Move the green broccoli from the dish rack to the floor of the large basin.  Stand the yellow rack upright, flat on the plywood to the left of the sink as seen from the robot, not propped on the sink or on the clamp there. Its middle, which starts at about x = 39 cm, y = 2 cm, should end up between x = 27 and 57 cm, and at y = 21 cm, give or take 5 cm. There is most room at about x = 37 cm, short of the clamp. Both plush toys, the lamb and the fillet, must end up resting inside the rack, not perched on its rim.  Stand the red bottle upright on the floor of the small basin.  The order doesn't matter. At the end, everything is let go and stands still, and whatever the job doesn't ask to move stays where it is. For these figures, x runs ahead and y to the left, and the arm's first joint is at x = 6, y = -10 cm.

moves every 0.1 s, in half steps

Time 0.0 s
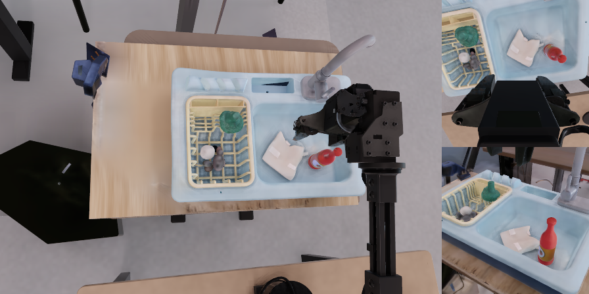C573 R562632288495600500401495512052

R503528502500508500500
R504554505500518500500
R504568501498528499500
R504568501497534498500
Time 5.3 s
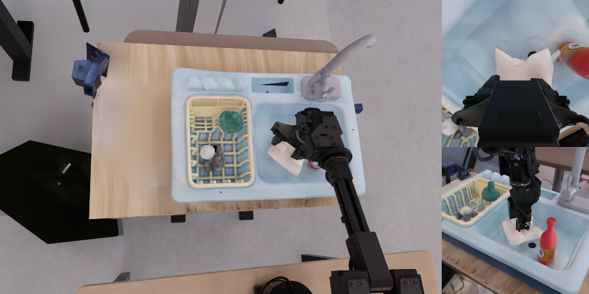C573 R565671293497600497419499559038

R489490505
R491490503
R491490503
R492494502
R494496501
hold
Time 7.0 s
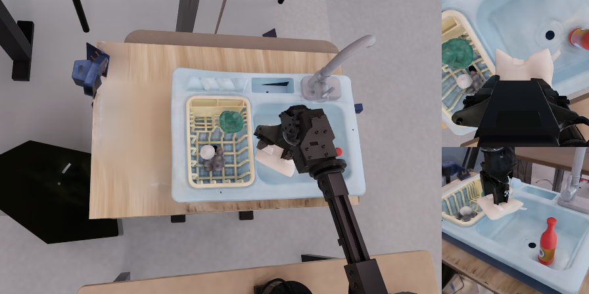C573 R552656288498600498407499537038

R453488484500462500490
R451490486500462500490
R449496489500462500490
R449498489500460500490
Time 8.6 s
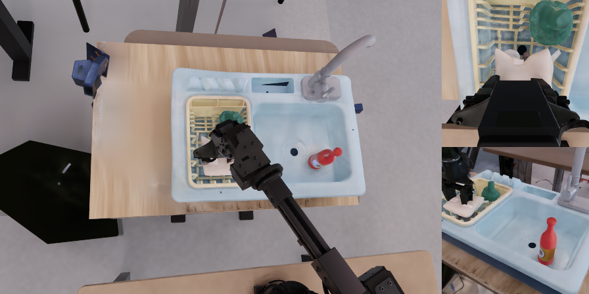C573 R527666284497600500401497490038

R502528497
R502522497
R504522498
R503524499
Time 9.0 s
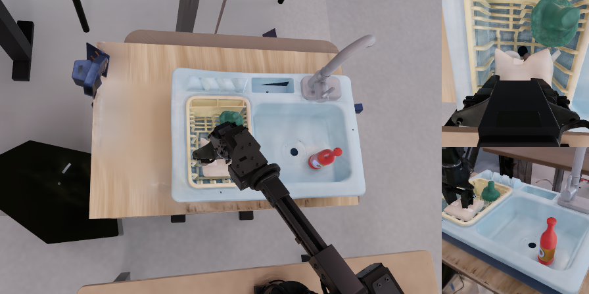C573 R527668284497600500401497490038

R504524498
R502518497497500498514
R502512497497500498510
R504510498498500499508
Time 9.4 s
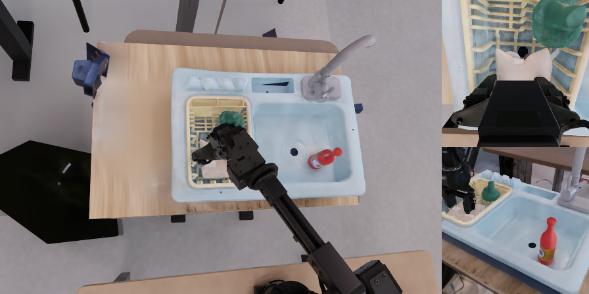C573 R527670284497600499401497490047

R504510498
R501510498
R502510497
R500500500
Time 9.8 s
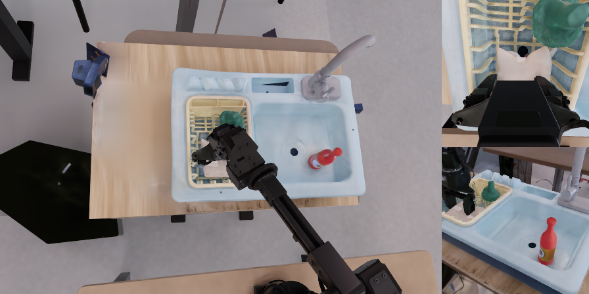C573 R527671284497600499401497490047

R500500500
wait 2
R502478501
R502454504
R505442511502500501488
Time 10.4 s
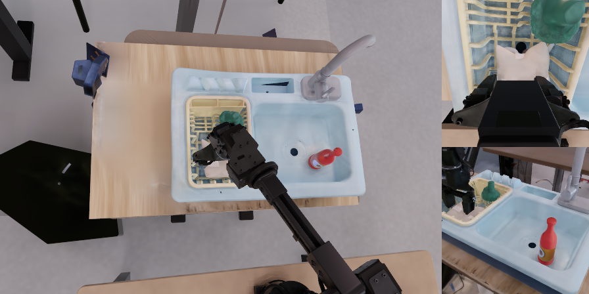C573 R527668284499600496401499490045

R506440523503500502488
R512442532503500502493
R519448543
R525460549
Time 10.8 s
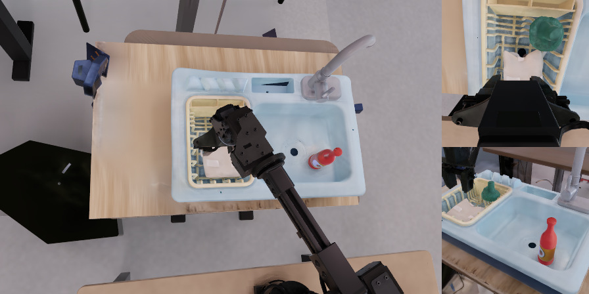C573 R527656288498600499401498486036

R534466556502506501500
R534482556498506499500
R533492550498506499500
R529496542
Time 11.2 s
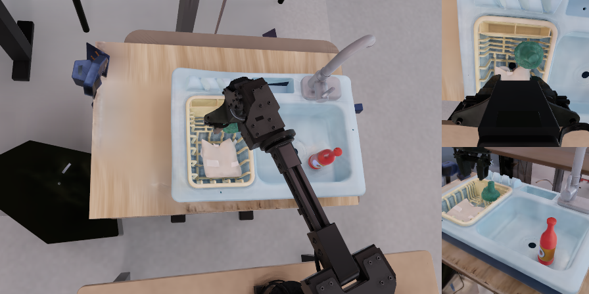C573 R531653298498600498401498486036

R522498528
R521502522
R521504522
R522504525
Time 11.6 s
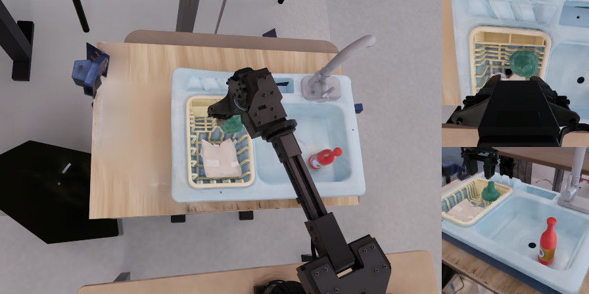C573 R532653301499600498401498486036

R521504522
R520502516
R517504514
R517508514
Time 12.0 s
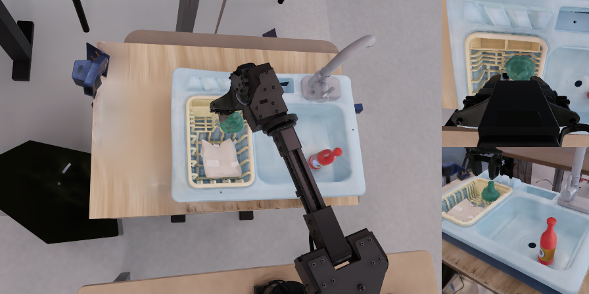C573 R533654303499600498401499487036

R517508514
R516504511
R516502509
R514498507
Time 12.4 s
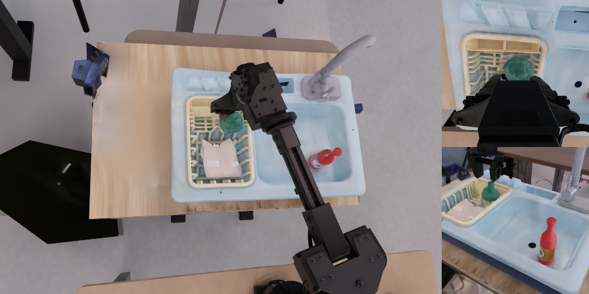C573 R533656303499600497401499487036

R514498507
R514498507
R514498507
R510498507
R505498503
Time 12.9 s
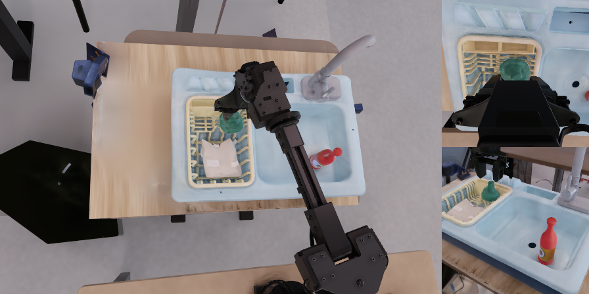C573 R535655304499600497401499488036

hold
hold
R503518499
R504534498
R503538495
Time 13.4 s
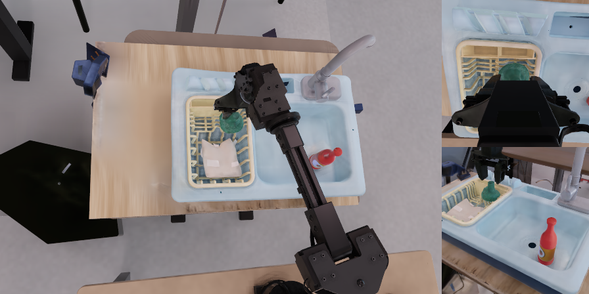C573 R535658305498600500401498488036

R503534492
R502524494
R502516494
R501512496498500499464
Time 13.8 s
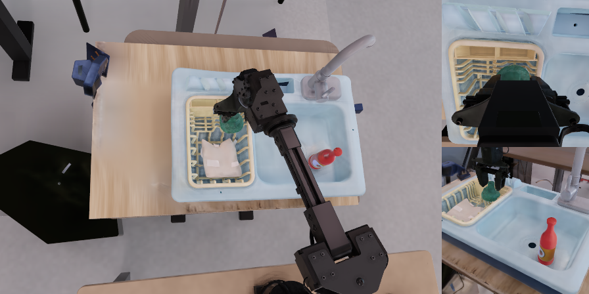C573 R535662305498600500401498488029

R501508496498500499464
R501504496498500499478
R502506494497500498486
R501506496498500499487
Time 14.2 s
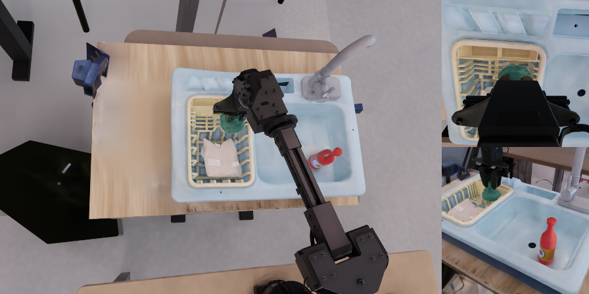C573 R535661305498600500401498488014

R499506494497500501488
R501506496497500501488
R501488496
R501472496
R499446497
R498422499
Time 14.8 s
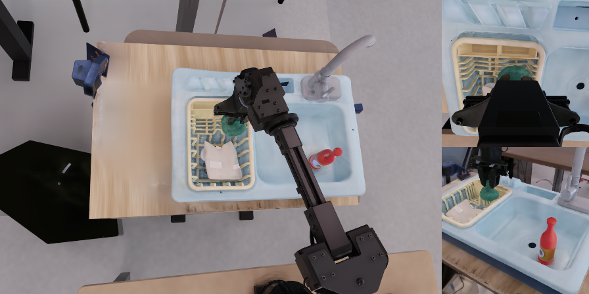C573 R535658303498600495401498489013

R497442505
R497470505
R496486502
R496488502
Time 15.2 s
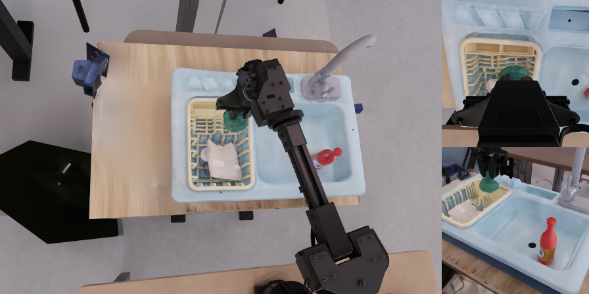C573 R535654304498600496401498489013

R496488502
R496488502
R497492501
R497494501
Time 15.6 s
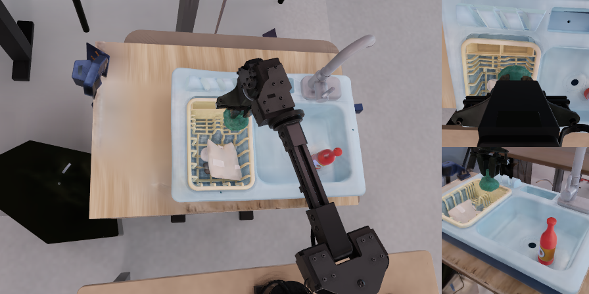C573 R535653304498600497401497489013

R498496499
hold
hold
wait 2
R526500501
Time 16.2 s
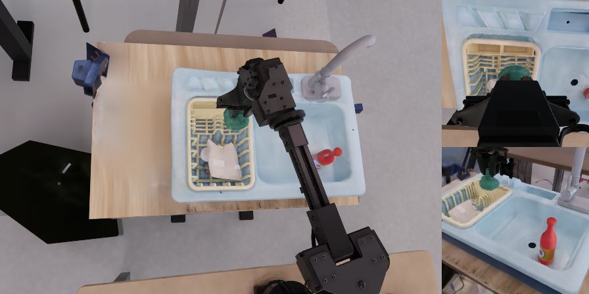C573 R535652304498600497401497488013

R552498499
R569500502
R578508500498506499490
R575520501
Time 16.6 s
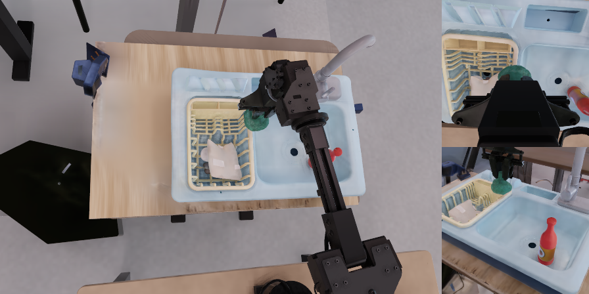C573 R546653304498600497401498487013

R569528502
R560544501
R550554501
R531538497
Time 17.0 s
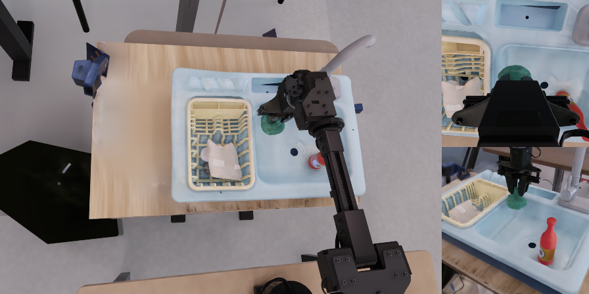C573 R556660304498600498401498488013

R518538498
R514544500
R514544497
R512538496
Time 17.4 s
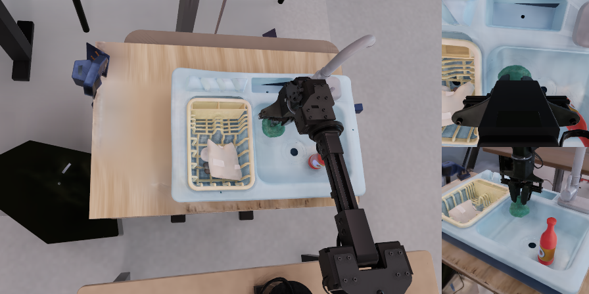C573 R557665305498600500401498488013

R509534497
R507530497
R507526497
R508522498
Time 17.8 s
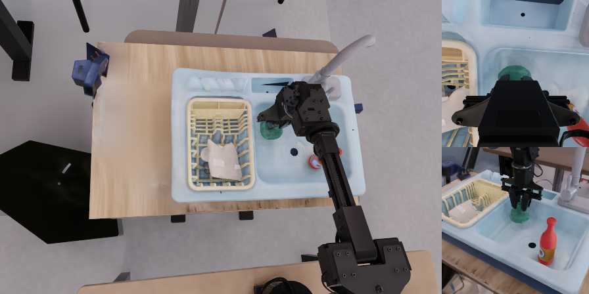C573 R557669304498600499401498488013

R507522497
R507522497
R507524497
R507518497497502501518
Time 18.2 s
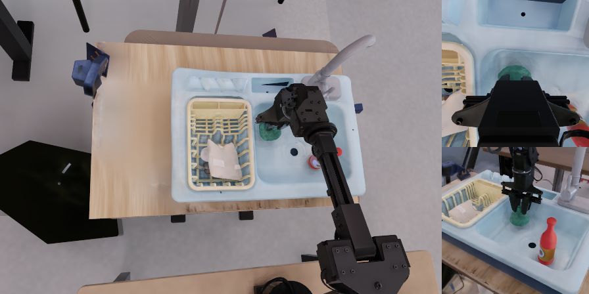C573 R557671305498600499401498488015

R507512497497502501518
R508508498500502500514
R507510497
R507508497
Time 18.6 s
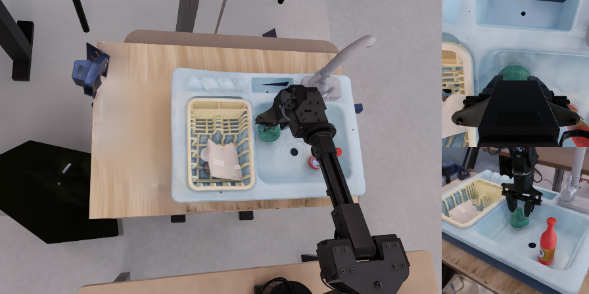C573 R557672304498600499401498488030

R507508497
R506506499
R503504499
hold
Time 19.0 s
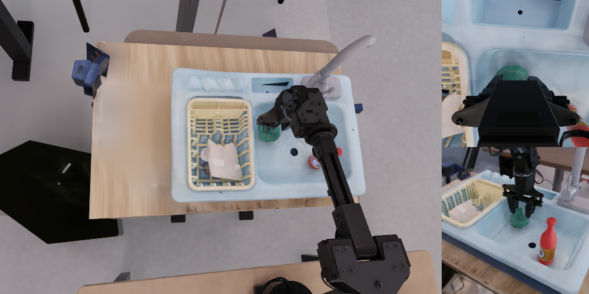C573 R558672304498600499401498489030

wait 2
R496472499
R493442500
R471434499500500500508
R449436506504502501508
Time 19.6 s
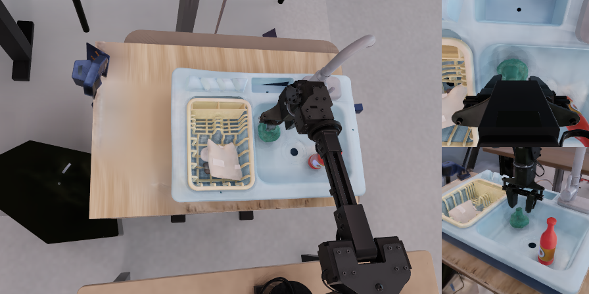C573 R558665304498600496400498493037

R433450502504504501505
R411466499503500499500
R432480496
R433490498502494501500
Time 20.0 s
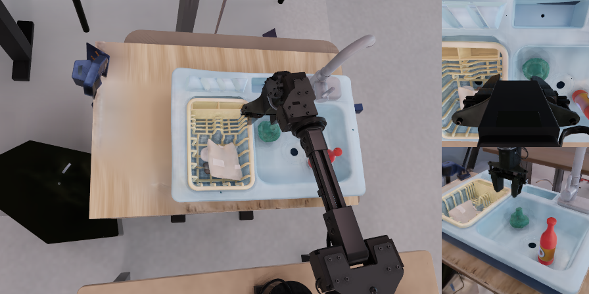C573 R547661304498600497400498495038

R429494497502500501500
R439492497
R440502495
R445504496500498500500
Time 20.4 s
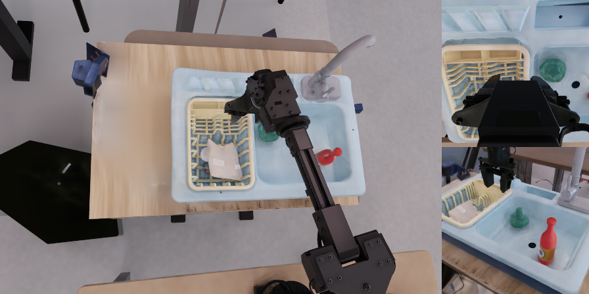C573 R539661304497600498400497498038

R446506497
R461502497
R466502496
R468502497
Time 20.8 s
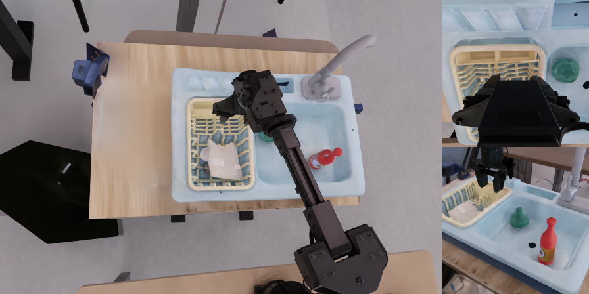C573 R535662304497600497400497498038

R466504496
R468504497
R472502498
R474504499
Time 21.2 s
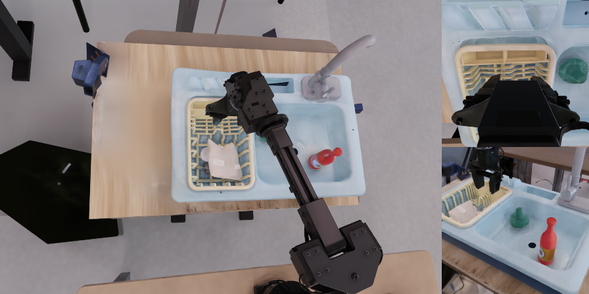C573 R532664303498600496400497498038

R475506497
R475506497
R480500498
R483498496
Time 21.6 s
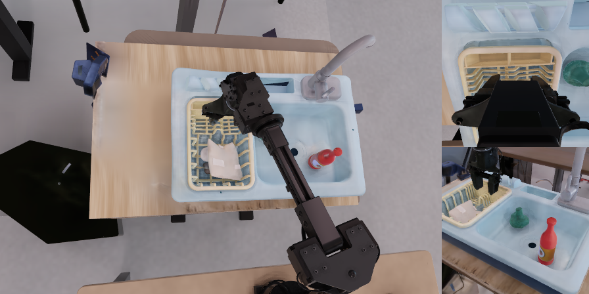C573 R531665304497600497400497498038

R483498496
R483498496
R483496496
R488496496
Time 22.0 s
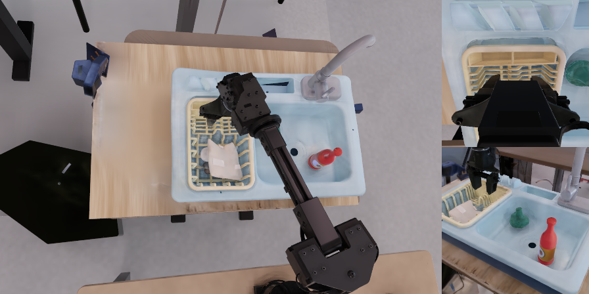C573 R529665303498600497400497496038

R494498498
hold
hold
R500518500
R501538498
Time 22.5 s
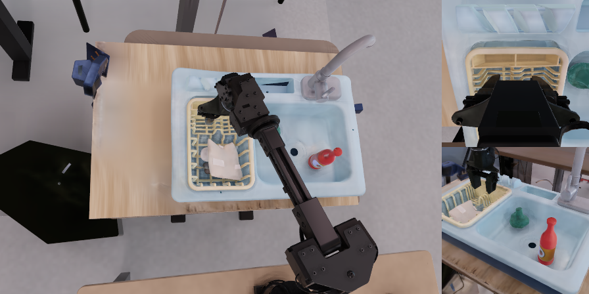C573 R528666304497600500400497496038

R501542496
R503542492
R503528495
R503520495
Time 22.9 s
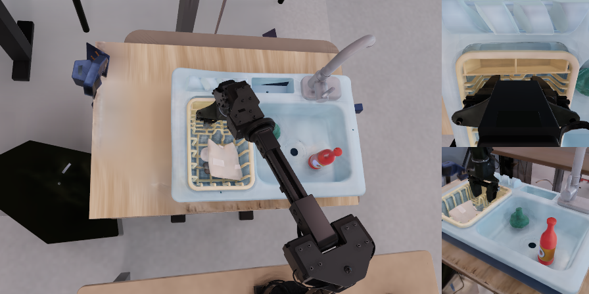C573 R528672304497600500400497496038

R502512497498502499463
R502508497498500499463
R502506497498500499476
R502506497498500499483
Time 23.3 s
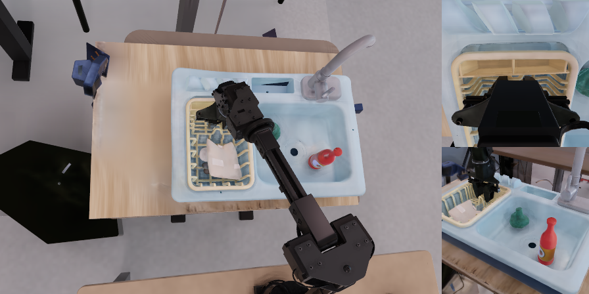C573 R528672304497600500400497496019

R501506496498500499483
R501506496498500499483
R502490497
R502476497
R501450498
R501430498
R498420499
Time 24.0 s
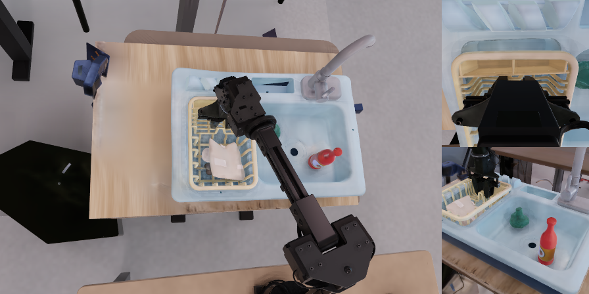C573 R529667303500600496400500498019

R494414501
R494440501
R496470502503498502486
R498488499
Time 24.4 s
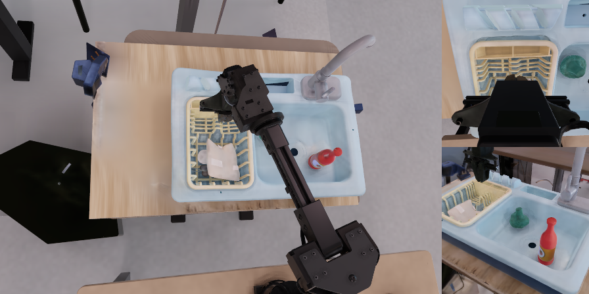C573 R529658303499600497400499497000

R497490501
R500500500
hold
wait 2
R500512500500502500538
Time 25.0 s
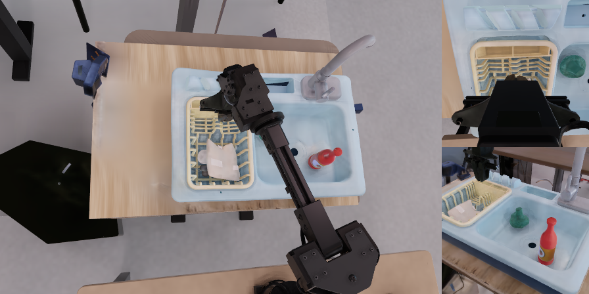C573 R529658303499600498400499497005

R498526499502502501538
R499536497500500500529
R499538494497500501509
R498542496
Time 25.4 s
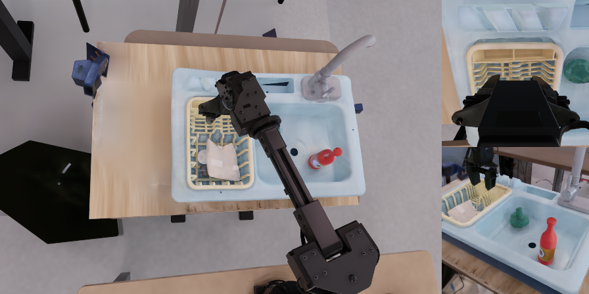C573 R529663303498600500400498497038

R499538497
R498530496
R499526497
R499526497
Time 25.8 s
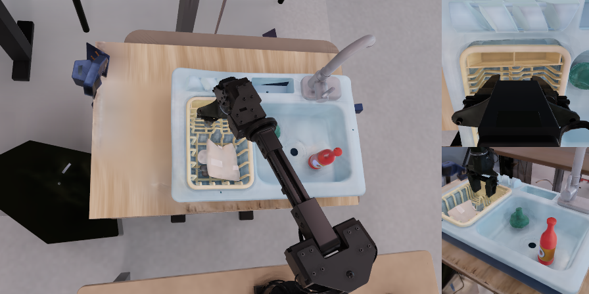C573 R529669303498600500400498497038

R501524496
R501522496
R501514498
R501516498
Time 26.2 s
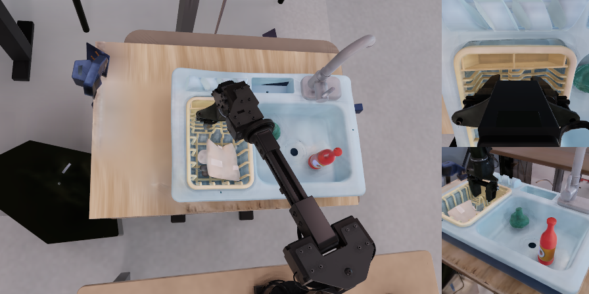C573 R528671303498600500400498497038

R498518499
R501520498
R501514498
R499508497
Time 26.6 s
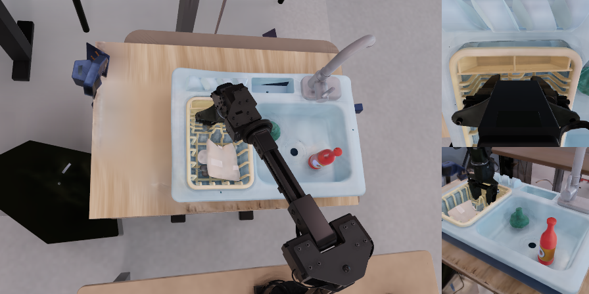C573 R528673303498600499400498497038

R499504497
R501504498
R501504498
R501504498
R499504497
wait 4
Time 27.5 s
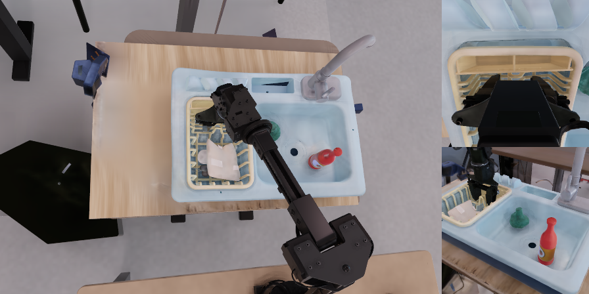C573 R529674303499600499400499497038

R500500500500500500462
R500500500500500500462
R500500500501500498476
R500500500501500498480
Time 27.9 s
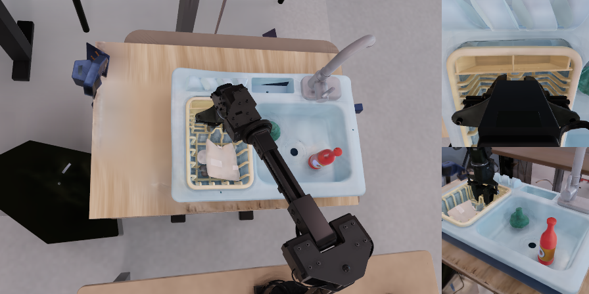C573 R529674303499600499400499497021

R500500500500500500480
R499500502500500500480
R500492500
R500482500
R500468500
R500456500
R498444503
R498434503
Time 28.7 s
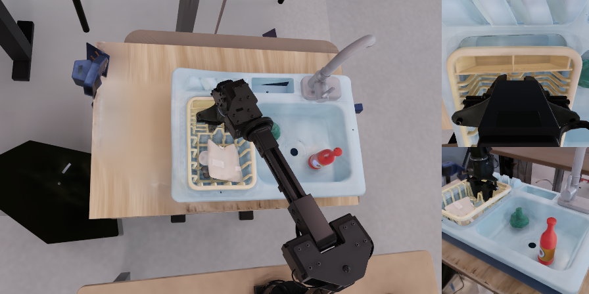C573 R529668302500600494400500497021

R498426506505500503490
R498428506505500503490
R498452503
R498474503
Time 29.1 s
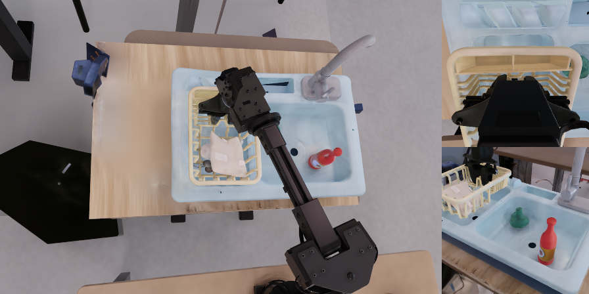C573 R529660303500600496400500497021

R500486500
R500486500
R499486502
R500486500
R500490500
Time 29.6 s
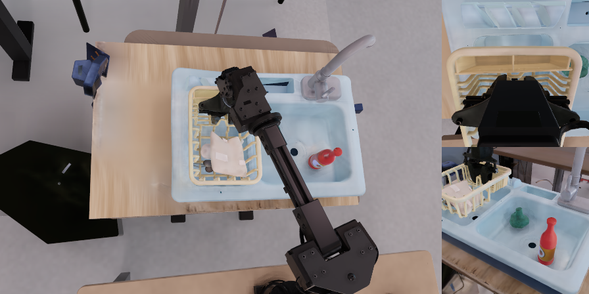C573 R529659303500600496400500497021

R499494502
hold
hold
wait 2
R480482498
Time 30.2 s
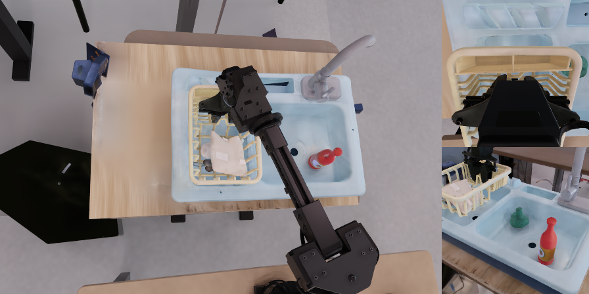C573 R528658303500600497400499497021

R460466494
R440468492503498499490
R429482490
R426492487503496499490
